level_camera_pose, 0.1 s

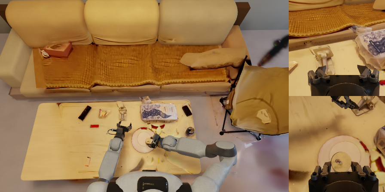R 54 1451 301, -44 87 24, 48 -1 88, 50. L -138 1465 467, 16 62 77, 98 0 -21, 82. Camera 1598, 1 90 44, 100 -1 0
R514863325456587524548499588050 L465866367516562577598500479082

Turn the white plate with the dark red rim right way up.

R519862318456586524547499588040 L473866365520565573596502473071
